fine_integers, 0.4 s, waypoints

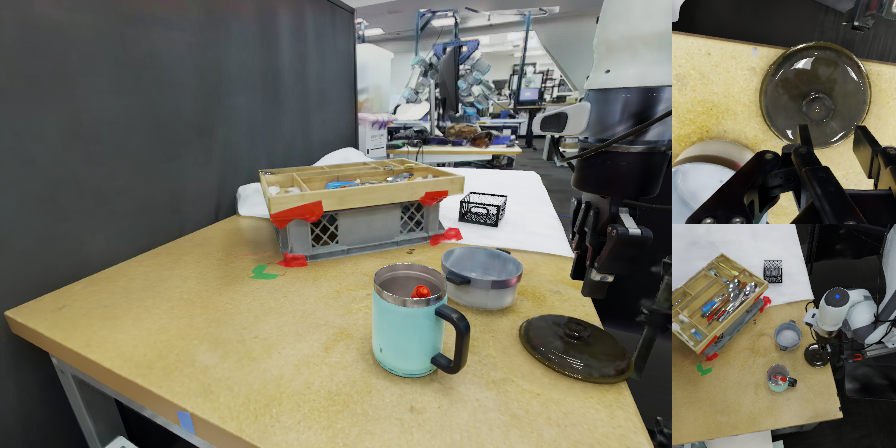R 312 119 104, 0 0 -100, -35 94 0, 37. Camera 326 580 313, 60 -72 -34, -78 -63 -4
31154,11927,10375,-5514,30898,26,3695

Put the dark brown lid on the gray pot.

30933,11715,3277,-5583,30877,85,4999
